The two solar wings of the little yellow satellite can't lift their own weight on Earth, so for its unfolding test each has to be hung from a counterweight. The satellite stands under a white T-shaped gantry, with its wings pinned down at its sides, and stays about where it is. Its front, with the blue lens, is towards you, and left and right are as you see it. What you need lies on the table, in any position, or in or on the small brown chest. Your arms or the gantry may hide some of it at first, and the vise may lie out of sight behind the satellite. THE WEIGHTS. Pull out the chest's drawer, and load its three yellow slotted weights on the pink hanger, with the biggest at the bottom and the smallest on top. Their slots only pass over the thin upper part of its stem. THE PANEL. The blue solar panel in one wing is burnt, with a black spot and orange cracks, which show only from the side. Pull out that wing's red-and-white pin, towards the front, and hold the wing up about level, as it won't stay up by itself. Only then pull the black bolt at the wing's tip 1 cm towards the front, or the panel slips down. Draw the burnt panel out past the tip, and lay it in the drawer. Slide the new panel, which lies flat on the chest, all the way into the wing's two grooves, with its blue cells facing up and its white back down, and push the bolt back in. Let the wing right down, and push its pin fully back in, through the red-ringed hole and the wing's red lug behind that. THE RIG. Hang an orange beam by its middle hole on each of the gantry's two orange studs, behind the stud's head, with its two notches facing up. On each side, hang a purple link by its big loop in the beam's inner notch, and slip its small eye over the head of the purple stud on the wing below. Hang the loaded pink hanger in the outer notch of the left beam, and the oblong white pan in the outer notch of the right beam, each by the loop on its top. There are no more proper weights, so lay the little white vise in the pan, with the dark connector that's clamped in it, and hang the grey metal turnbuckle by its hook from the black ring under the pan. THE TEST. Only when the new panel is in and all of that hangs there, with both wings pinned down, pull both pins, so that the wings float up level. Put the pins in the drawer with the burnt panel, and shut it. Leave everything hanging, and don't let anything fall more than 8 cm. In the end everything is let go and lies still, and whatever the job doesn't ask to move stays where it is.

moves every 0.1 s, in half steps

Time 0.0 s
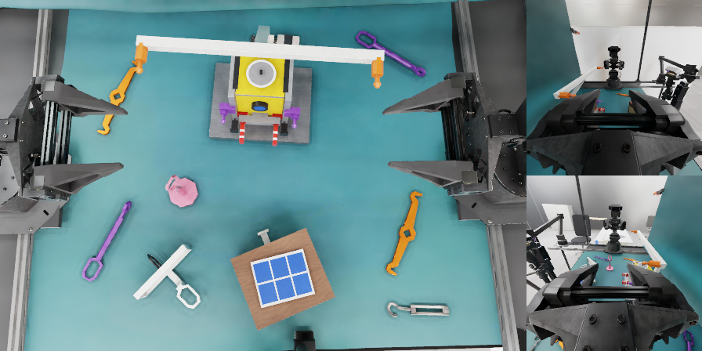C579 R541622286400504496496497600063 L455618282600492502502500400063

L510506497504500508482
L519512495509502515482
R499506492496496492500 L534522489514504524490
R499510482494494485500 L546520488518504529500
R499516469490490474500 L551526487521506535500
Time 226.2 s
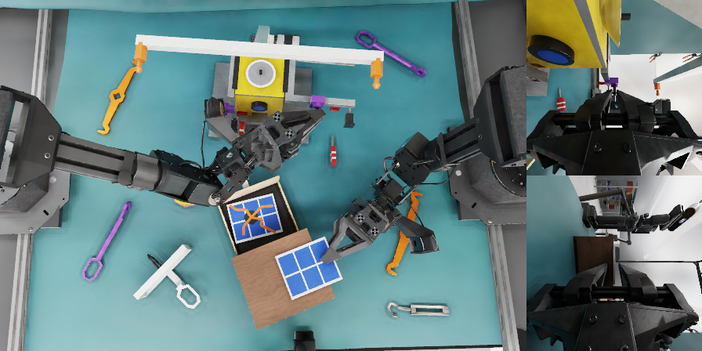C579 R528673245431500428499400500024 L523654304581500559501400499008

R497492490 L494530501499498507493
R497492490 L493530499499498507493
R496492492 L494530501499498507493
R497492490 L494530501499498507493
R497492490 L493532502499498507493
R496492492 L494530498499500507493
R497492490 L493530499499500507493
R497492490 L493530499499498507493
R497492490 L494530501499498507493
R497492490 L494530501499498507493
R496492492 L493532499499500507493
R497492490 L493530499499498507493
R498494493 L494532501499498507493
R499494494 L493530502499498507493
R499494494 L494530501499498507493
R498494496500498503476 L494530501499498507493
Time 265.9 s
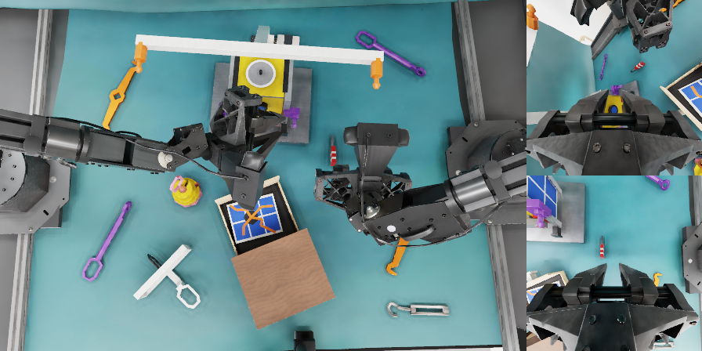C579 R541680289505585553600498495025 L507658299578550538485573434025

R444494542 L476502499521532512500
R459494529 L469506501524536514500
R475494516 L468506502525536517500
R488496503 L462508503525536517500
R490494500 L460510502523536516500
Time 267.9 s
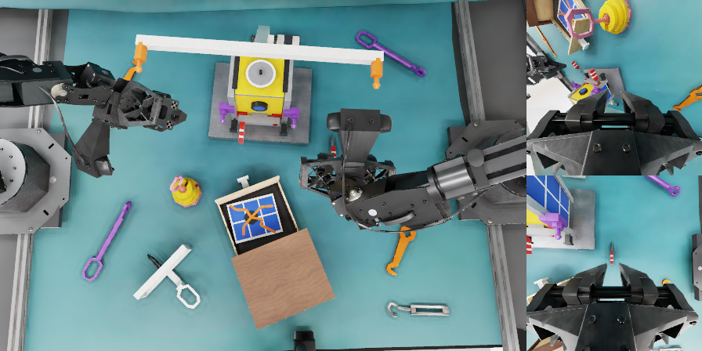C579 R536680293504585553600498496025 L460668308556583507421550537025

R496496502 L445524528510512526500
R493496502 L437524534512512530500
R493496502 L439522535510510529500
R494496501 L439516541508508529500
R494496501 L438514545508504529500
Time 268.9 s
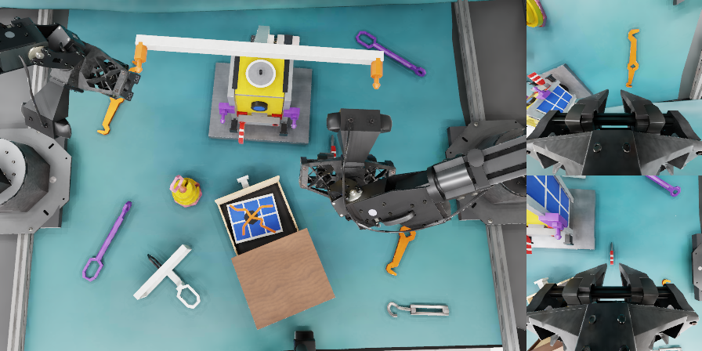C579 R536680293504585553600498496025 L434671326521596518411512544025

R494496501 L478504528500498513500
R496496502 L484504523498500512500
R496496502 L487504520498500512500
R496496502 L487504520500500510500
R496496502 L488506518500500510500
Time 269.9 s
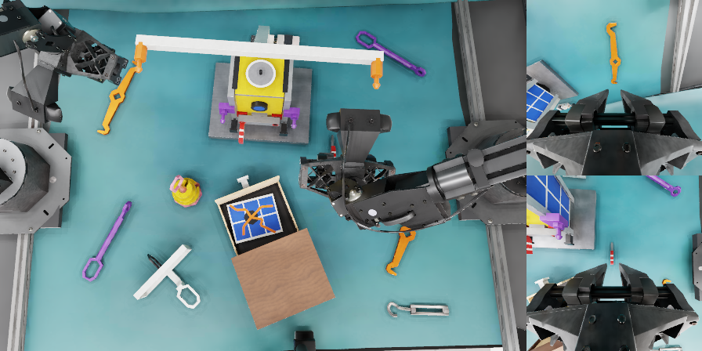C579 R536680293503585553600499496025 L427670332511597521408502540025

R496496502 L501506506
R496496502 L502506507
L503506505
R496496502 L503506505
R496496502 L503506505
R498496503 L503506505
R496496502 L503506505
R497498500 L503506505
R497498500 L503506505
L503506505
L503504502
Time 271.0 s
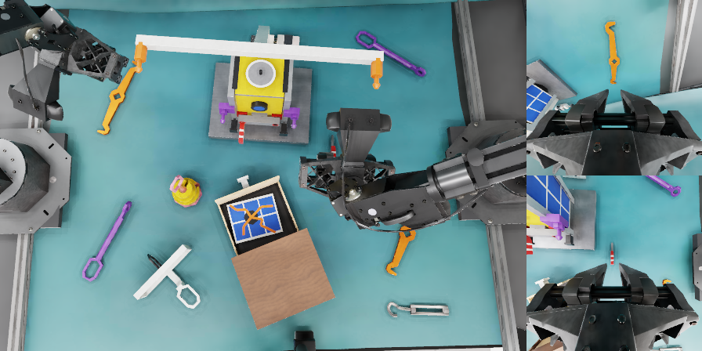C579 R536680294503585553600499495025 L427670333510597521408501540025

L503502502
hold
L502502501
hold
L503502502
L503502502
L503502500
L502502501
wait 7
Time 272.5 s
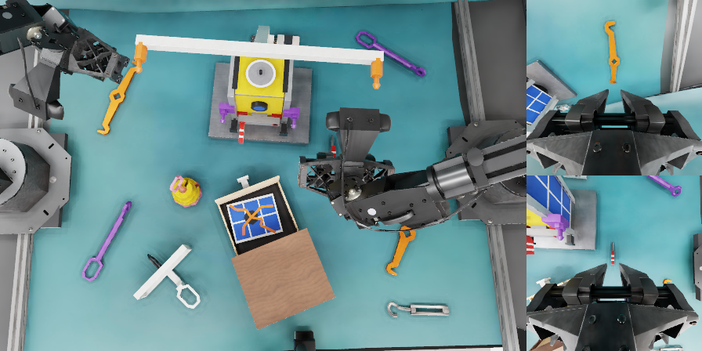C579 R535680293503585553600499495025 L427670333510597521409501540025

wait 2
R501518506
R501536511
R501534511
R510542513500500497500
R513544510
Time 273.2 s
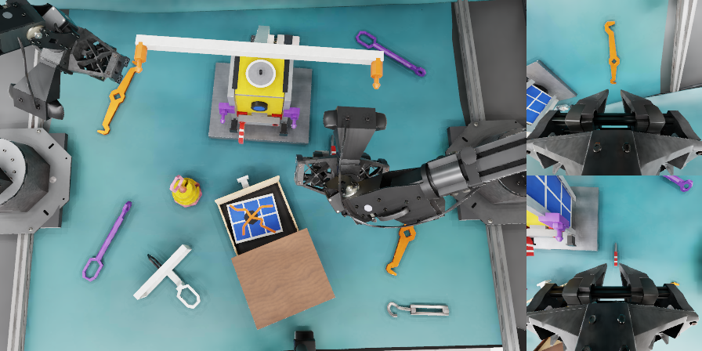C579 R534683295500586551600502496025 L427670333510597521409501540025

R514542511
R514538511502500494500
R514534511502500494500
R514528508501500493500
R512526507502502494500
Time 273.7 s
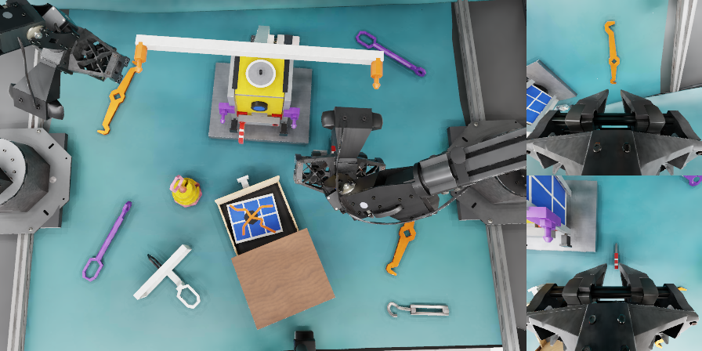C579 R534688296500586551600502496025 L427670333510597521409501540025

R514528508502502494500
R514526508502500494500
R514526508
R515528510501500493500
R517526508501502493500
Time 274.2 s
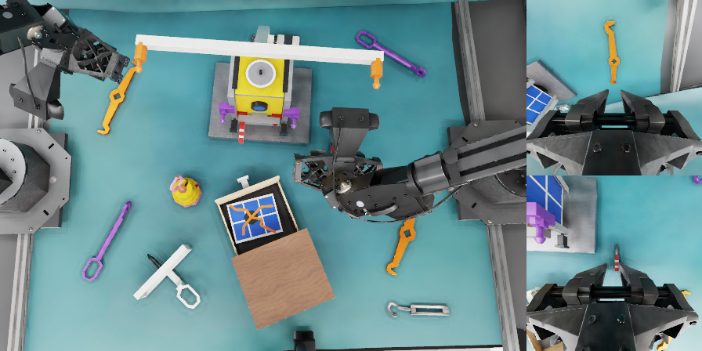C579 R533690297500586551600502496025 L427670333510597520409501540025

R516520505501502496500
R516516502
R513514503
R516514502501500493500
R516514502501500493500
R516514502501500493500
R516514502502500494500
R516514502502500494500
R514514501502500494500
R516514502501500493500
R514514501501500493500
R514514501501500493500
R514514501502500494500
R514512501
R514512501502500494500
R513512503
R514512501
R514512501
R514512501
R514512501
R514512501
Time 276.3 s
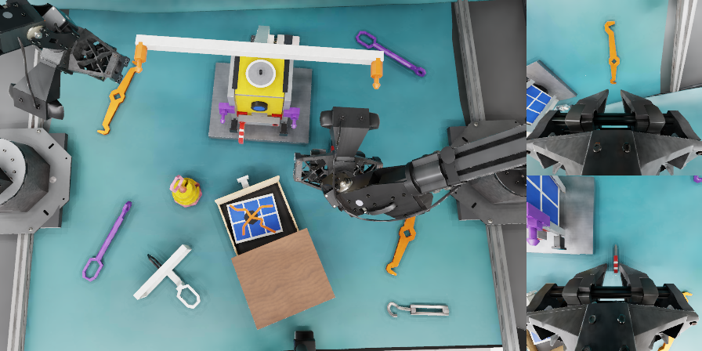C579 R534692298501586552600501495025 L427670333510597520409501540025

R510510500
R507508501
R504504498
R504504498
R504504498
R503504500498500499475
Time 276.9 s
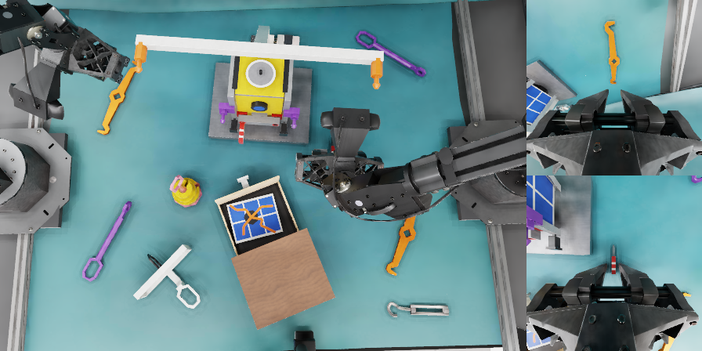C579 R535692298502585552600500495019 L427670333510597520409501540025

R501502498498500499475
R502502497498500499488
R501502498500500500494
R503502500500500500494
R501502498498498499494
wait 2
R504502498
R504502498
hold
R494482498499502502494
R487462494499504502494
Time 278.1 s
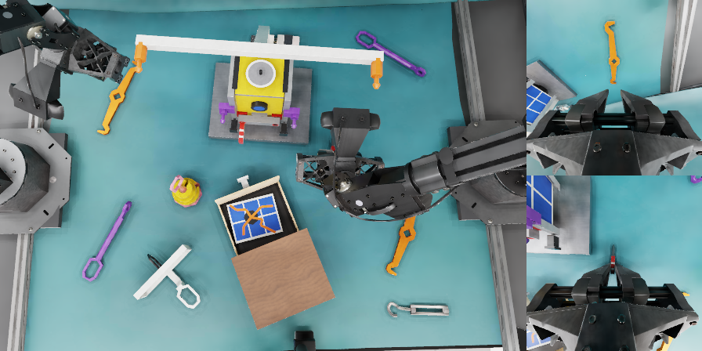C579 R536692298504586552600499495007 L427670333510597520409501540025

R452440490501520506494
R416428487500532510494
R406436487503530510494
R412450489502522507494
R418454488504516508494
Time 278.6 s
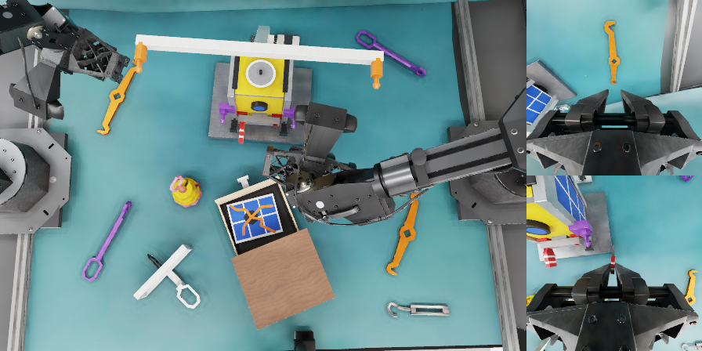C579 R521681295509585552598503478007 L427670333510597520409501540025

R437464493502510507494
R440478496509496505494
R441486497514486501494
R441490494518482499494
R453490491513486500494
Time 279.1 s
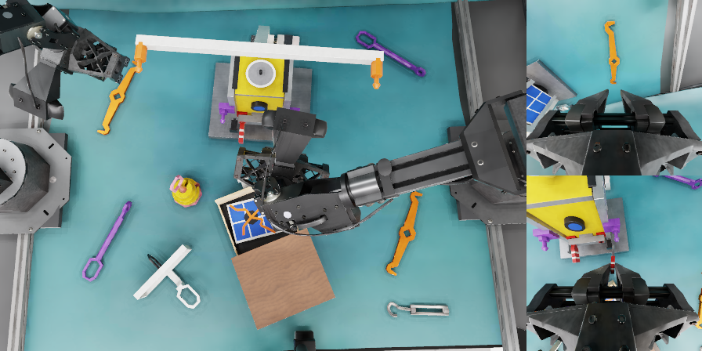C579 R510679295508580559598504482007 L427670333510597520409501540025

R465496493514484496494
R471502492515484494494
R474504494515484494494
R479500491510488497494
R482492496506492502494
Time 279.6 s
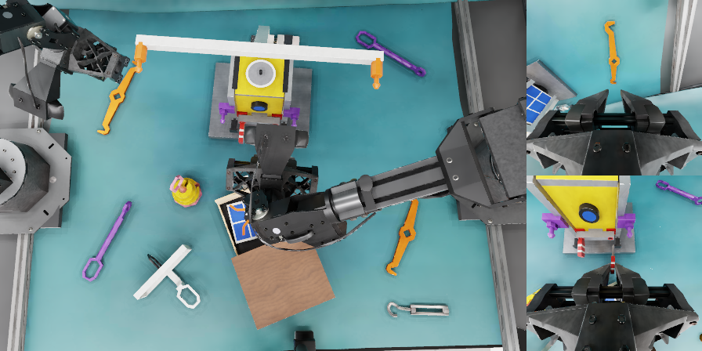C579 R507681295507575566600499491007 L427670333510597520409501540025

R486488504
R489486507
R490486513
R493486512
R495486509
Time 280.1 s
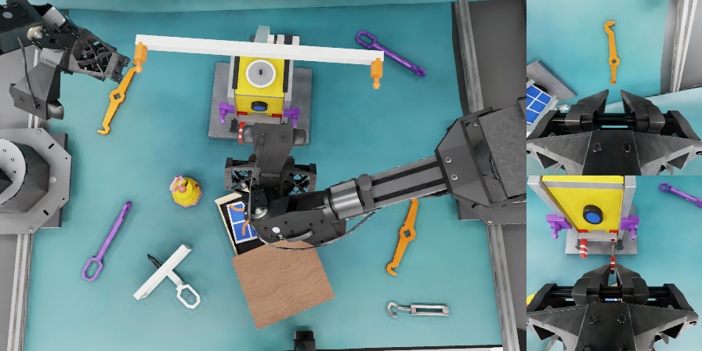C579 R506681296506574567600499493007 L427670333510597520409501540025

R495484506
R495484503
R495484503
R495484503
R495484503
R495484503
R493484505
R495484503
R495484503
R495484503
R495486503
R496488502
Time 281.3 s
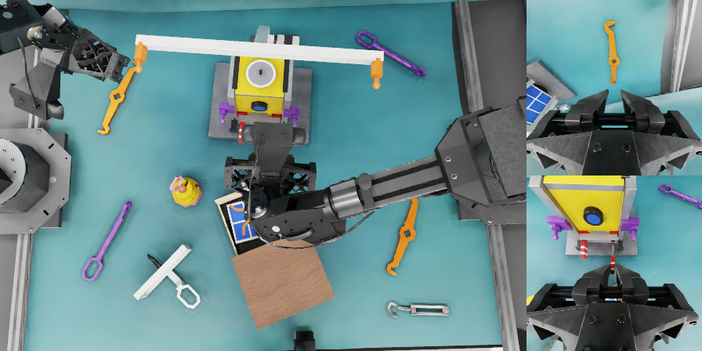C579 R506681297505574567600499493007 L427670333510597520409501540025

R496488505
R496488502
R496486502
R496486499
R497486500
R497488500
R497488500
R496488502
R496486499
R497488500
R496488502
R497488500
R499486502
R500482503502500507494
R499484502502498507494
R497486500
R498488499
R498488496
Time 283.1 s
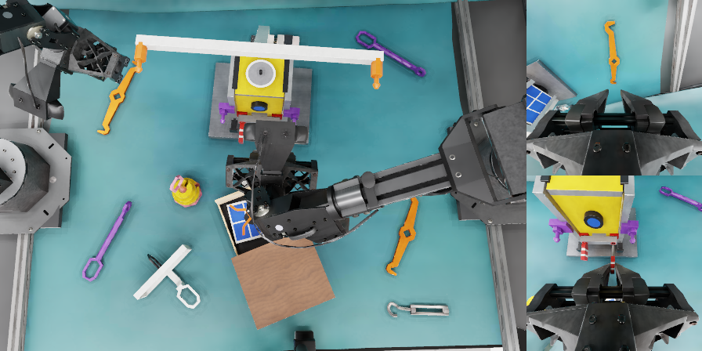C579 R506680298504573568600500494007 L427670333510597520409501540025

R497488495
R497488495
R498488496
R498490496
R497488495
R497488498
R498490496
R498492496
R498494496
R498494496
R498494499
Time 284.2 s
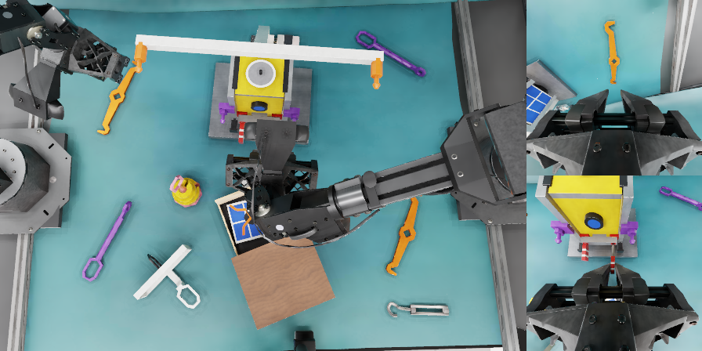C579 R506680298503573568600501494007 L427670333510597520409501540025

R498494496
R500494497
R500496497
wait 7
R501502498
R501506498501500498494
R501506498
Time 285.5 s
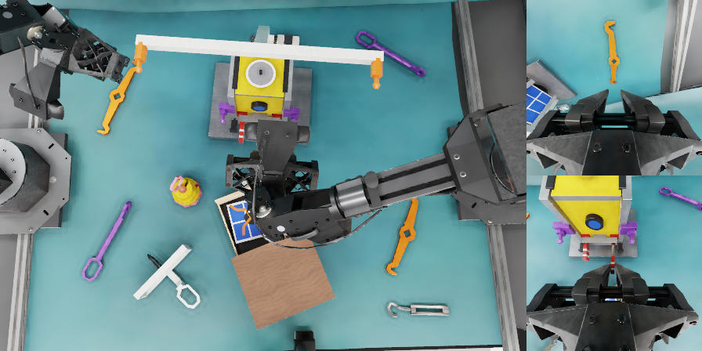C579 R506679297503573568600502494007 L427670333510597520409501540025

R501506498
R500506500
R501508498
R500506500
R500506500
R500508500
R500506500
R500508500
R500506500
R500506500
R500506500
R500506497
R500506500
R500506500
R500506500
R500506500
R500506500
R500506500
R500506500
R500506500
R498504499
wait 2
R500504500
R498506499498498499494
R498508496
R501508498
R501506498
R501504498
R503506500
R503506500
R503506500
R503504500
R503504500
R503504500
R503506500
hold
R502504501
R503504500
R503504500
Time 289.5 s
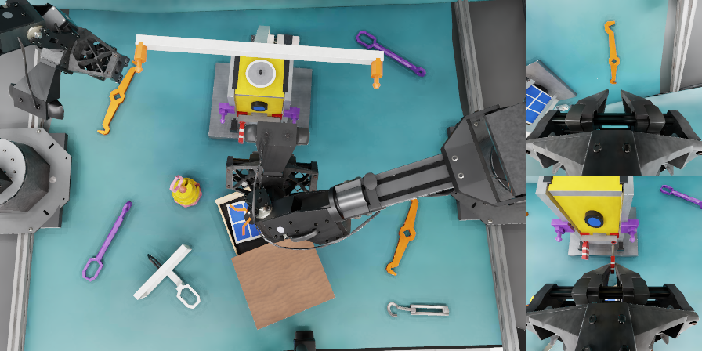C579 R505680297503574568600502494007 L427670333510597520409501540025

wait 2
R501500506
R501498511
R499494517
R499492517
R499492520
R500490523
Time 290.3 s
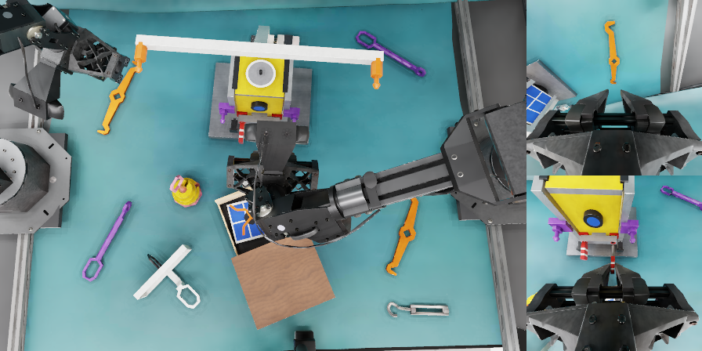C579 R506681297503574568600501495007 L427670333510597520409501540025

R499488524
R499488527
R498486529
R498484534
R499482537500504503494
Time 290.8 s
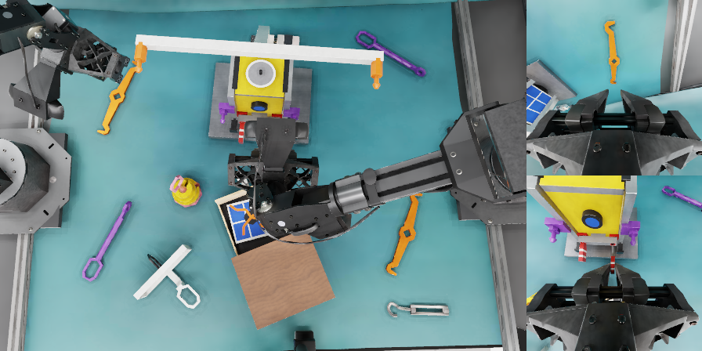C579 R506682299503574567600500496007 L427670333510597520409501540025

R499480537502504504494
R498480534501504506494
R498478529501502506494
R497476526
R499478530
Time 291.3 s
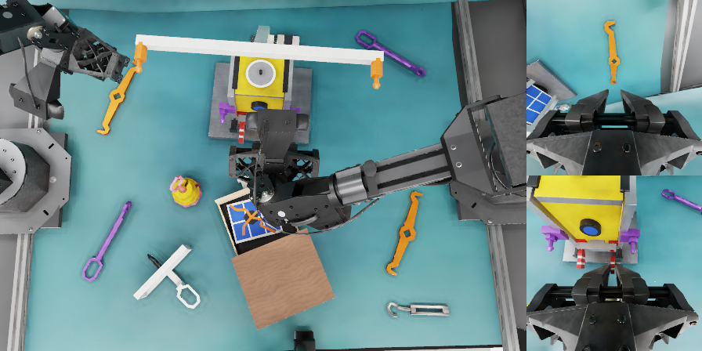C579 R507682302503574567600499496007 L427670333510597520409501540025

R498476534
R499476537502504504494
R497476533
R497476533501504506494
R500500500500500500494
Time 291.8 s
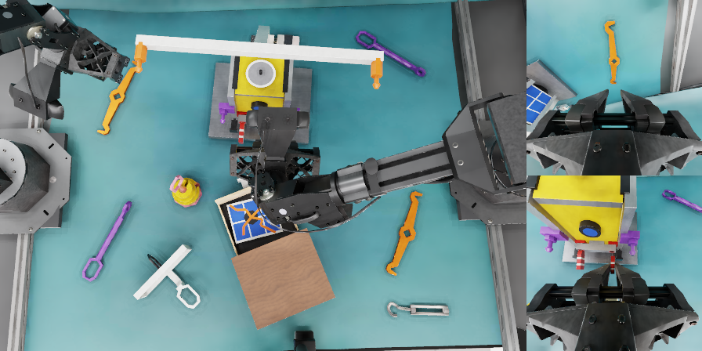C579 R507682303503574567600499496007 L427670333510597521409501540025

R500500500
hold
R502498504
R499494502
R499494504
R496492505500502503494
R495488503
R495486503
R493484502
R495482503
R492480504501502506494
R492480504501502506494
R491478505501502506494
R491478505501502506494
R489476504502502507494
R488474506502502507494
R489472504502502507494
R500500500500500500494
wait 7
R497494500
R496492499
R494492501500500503494
R494490501
R492488501
R493486499500502503494
R492484501
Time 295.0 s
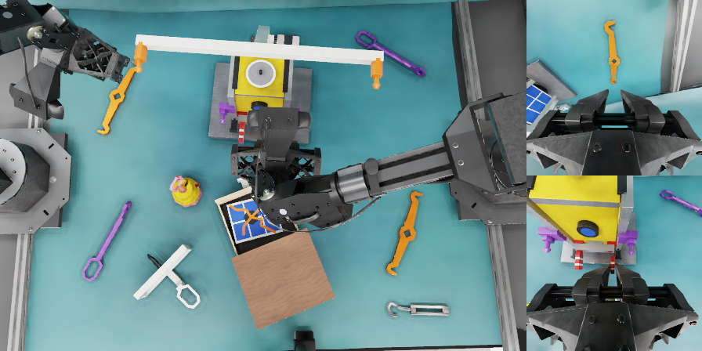C579 R508682303504574567600498495007 L427670333510597521409501540025

R490482500501502506494
R490482500502500507494
R487480500502500507494
R489478501502500507494
R489476501502500507494
R486476502502500507494
R486474502502500507494
R486474502502502507494
R500500500500500500494
R500500500
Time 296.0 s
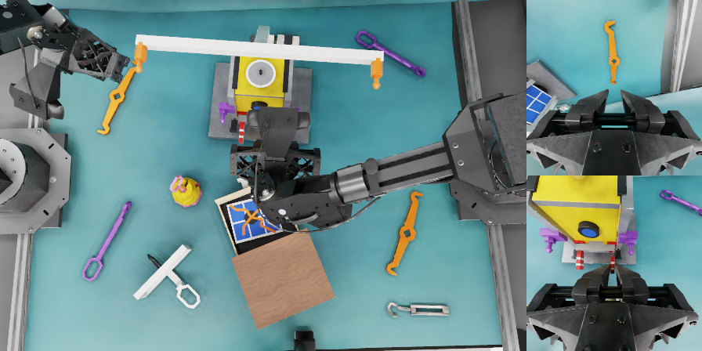C579 R507682303504574567600499495007 L427670333510597521409501540025

hold
hold
R498496499
R496492499
R496490499500500503494
R494488501
R493488499
R493486499502500504494
R493484499
R491480498501500506494
R490478500502500507494
R490478500502500507494
R488476498502500507494
R488476496502500507494
R487474497502500507494
R488474498502500507494
R487472500502500507494
R486472499504500508494
R488474506504502508494
R500500500500500500494
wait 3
R497496500
R494492501500500503494
R494492501
R493488499
R493488499
R492486501502500504494
R490482500
R488482498
R488480498501500506494
R500500500500500500494
R500500500
hold
hold
R497494500
R494492501
R494490501500500503494
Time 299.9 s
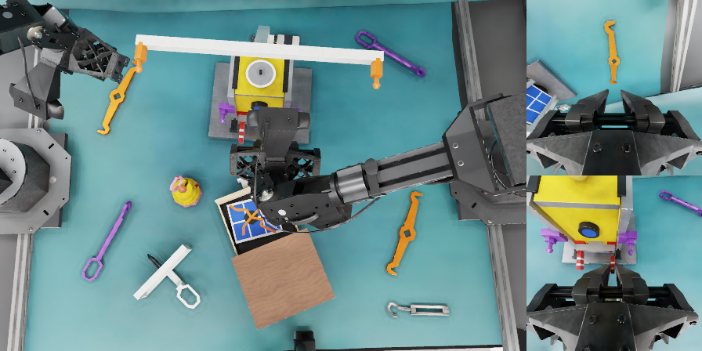C579 R507681303505574567600499495007 L427670333510597521409501540025

R494488501
R492486501
R492486501
R490484500501500506494
R489480501502500507494
R489480501502500507494
R487478500502500507494
R487478500502500507494
R486476502502500507494
R486476502502500507494
R500500500500500500494
hold
hold
R497496500
R496494499
R494492501500500503494
R493490499
R492488501
R490486500501500506494
R490484500
R489484501501500506494
R487480500501500506494
R487478500501500508494
R487478500502500507494
R484478500501500508494
R486476502501500508494
R484476500501500508494
R483474502501500508494
R487474507502500507494
R500500500500500500494
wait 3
R497496500
R496492499
R494490498500500503494
R493488499
R492486501
R490484500501500506494
R490482500
R489482501
R487480500501500506494
R487480500502500507494
R486478502502500507494
R488478503502500507494
R486476504502500507494
R486476504502500507494
R488476511502500507494
R489478517502500507494
R489478517502500507494
R491478518502500507494
R494480523503500505494
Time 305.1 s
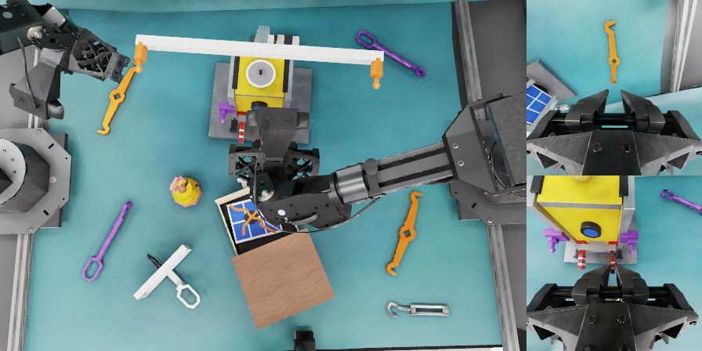C579 R506681303503574567600500495007 L427670333510597521409501540025

R496478527
R498478532
R499480530
R499480530
R499478527
R500480528502504504494
R500480528
R499480530
R500480528
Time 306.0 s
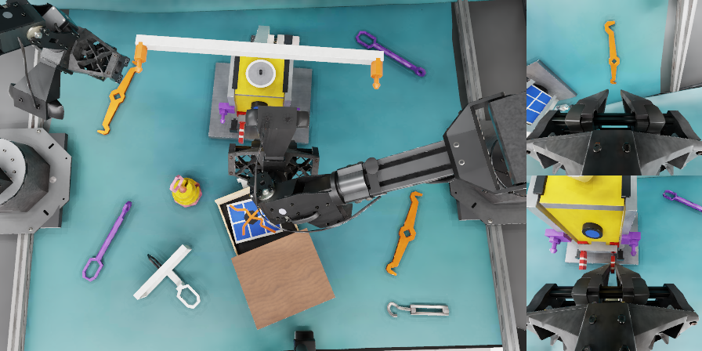C579 R506681303502574567600501496007 L427670333510597521409501540025

R500480528
R500480528
R500480528
R500480528502506504494
R500478528502506504494
R499480527
R499488514502504501494
R496494502
R496494492
R495494483
R495494483
R495496478
R494496472
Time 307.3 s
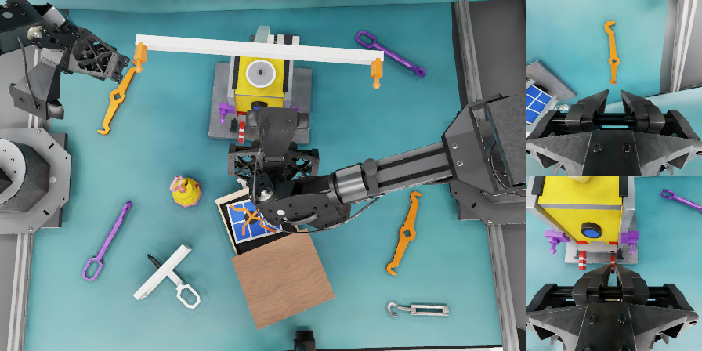C579 R506681302504574567600501494007 L427670333510597521409501540025

R493496467502498501494
R492498468
R492494468506498502494
R491490470510500503494
R491488470516500502494
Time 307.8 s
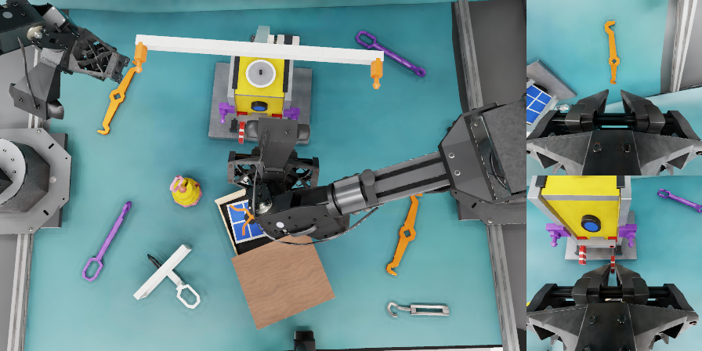C579 R506680299505571570600501493007 L427670333510597521409501540025

R490488474513500503494
R492492481507498501494
R496502489
R496508492
R498510493
R498510493
R498510493
R499510492
R498510493
R499510492
R498510493
R499512492
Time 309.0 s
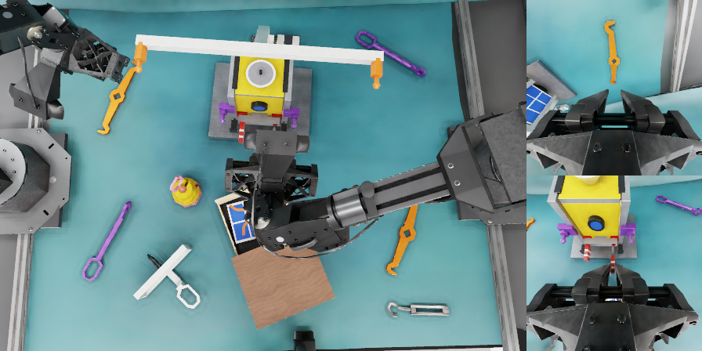C579 R505678297503568573600502494007 L427670333510597521409501540025

R498510493
R501508496
R501506496
R501506493
R501506493
R501508496
R499506494
R501504496
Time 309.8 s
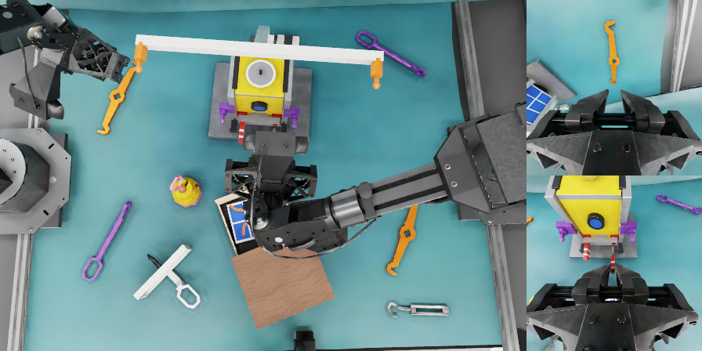C579 R505679297504568573600502493007 L427670333510597521409501540025

R498502496
R498502496
R501502496
R501502496
R501502496
R501502496
R501498498
R500494500
R502492501
R502490504
R503492502
R502492501
R502492501
R502492501
R500492503
R502492501
R502492501
R502492501
R503494502
R500492503
R502492501
R502492501
R502494501
R502492501
R502492501
R500492503
R502494501
R502494501
R502494504
R500494503
R502494501
R502494501
R502494501
R500494500
R502494501
R503492502502498501494
R503492502
R503494502
R503492502
R505496504
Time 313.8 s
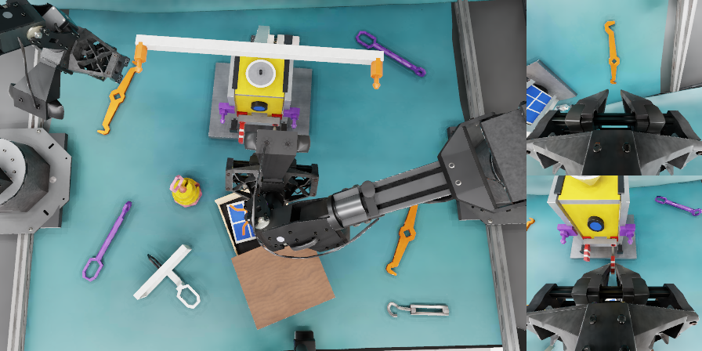C579 R506677297503568573600502494007 L427670333510597521409501540025

R503496505
R501496508
R501498511
R502498514
R503498515
